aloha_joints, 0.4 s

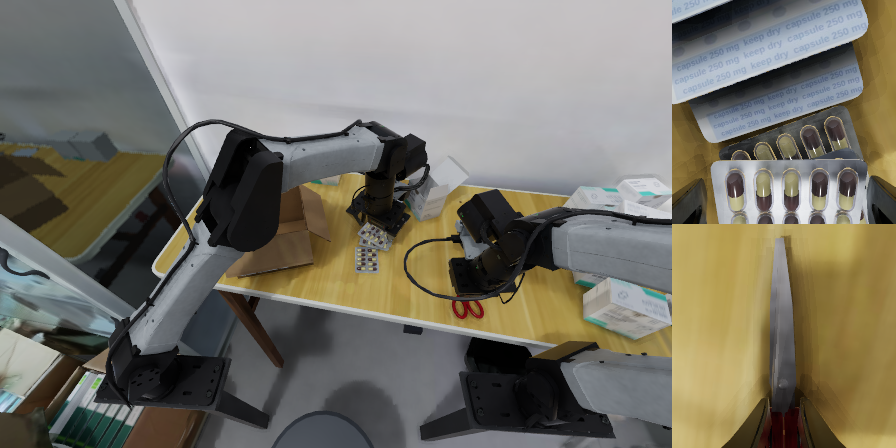R joints 22 69 30 -39 2 17, 192 -239 16, 21 4 -98, 9 -100 -2, 15. L joints -49 143 127 -69 -2 -15, 333 -69 26, 8 -5 -100, -56 -83 0, 80. Camera -86 -9 531, 65 6 -76, 6 -100 -3
[-0.859, 2.489, 2.218, -1.209, -0.030, -0.268, 0.81, 0.389, 1.212, 0.530, -0.684, 0.043, 0.299, 0.16]

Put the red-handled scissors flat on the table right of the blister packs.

[-0.860, 2.479, 2.305, -1.298, -0.032, -0.268, 0.66, 0.398, 1.218, 0.525, -0.654, 0.074, 0.310, 0.43]
